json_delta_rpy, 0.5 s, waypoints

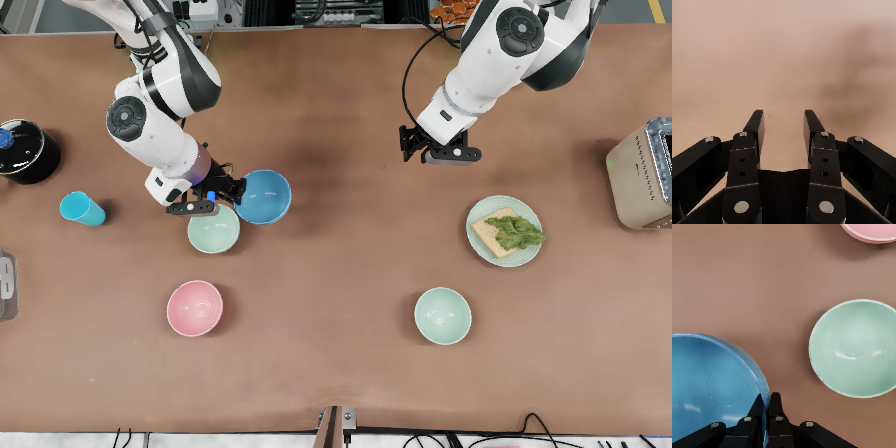R 506 -220 190, -1 22 -97, 1 -97 -22, 6. L 446 185 287, 0 -23 -97, 2 -97 23, 36. Camera 854 31 1052, -32 -2 -95, -1 100 -2

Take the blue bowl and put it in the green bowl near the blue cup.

{"right": {"position": {"x": 18.0, "y": -106.2, "z": -7.7}, "rotation": {"roll": -0.4, "pitch": -0.4, "yaw": 0.4}, "grip": 0.00}, "left": {"position": {"x": -2.0, "y": 2.0, "z": 2.2}, "rotation": {"roll": 0.1, "pitch": 0.1, "yaw": 0.0}}}
